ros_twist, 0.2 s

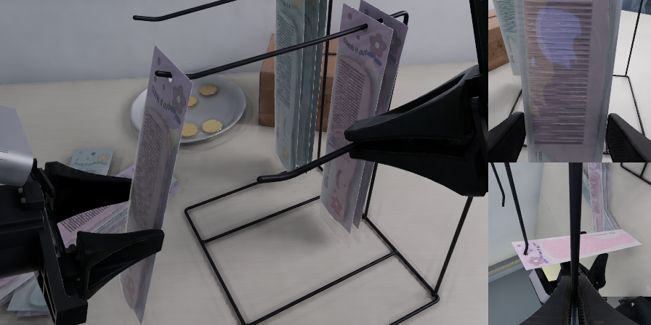R 197 -105 283, 43 78 -46, -43 -27 -86, 4. L 233 73 170, 48 -80 -36, -85 -52 0, 60. Camera 5 -34 450, 72 3 -69, 0 -100 -4

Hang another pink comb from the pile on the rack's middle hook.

right_twist: {linear: {x: 0.000, y: 0.000, z: 0.000}, angular: {x: 0.00, y: 0.00, z: 0.00}}
right_gripper: {position: 0.000}
left_twist: {linear: {x: 0.008, y: -0.019, z: -0.007}, angular: {x: -0.06, y: -0.03, z: 0.03}}
left_gripper: {position: 0.055}
